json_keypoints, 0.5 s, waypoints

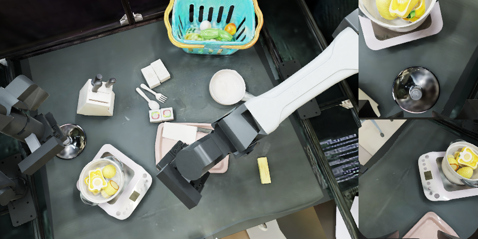R -111 -5 101, -20 65 -73, 89 43 14, 63. L 103 300 81, -26 -9 -96, -37 93 1, 46. Camera -116 -4 723, 21 -8 -97, -34 -94 0
{"right": {"points": [-86.3, -82.9, 189.2, -147.4, -22.6, 95.7, -73.8, 13.0, 107.0]}, "left": {"points": [134.4, 311.4, 196.2, 90.5, 330.9, 81.4, 115.3, 269.3, 80.6]}}

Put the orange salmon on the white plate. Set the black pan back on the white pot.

{"right": {"points": [-117.4, -208.3, 189.5, -180.0, -210.0, 78.9, -139.3, -137.6, 86.2]}, "left": {"points": [134.2, 311.4, 196.3, 90.3, 331.0, 81.5, 115.2, 269.3, 80.7]}}
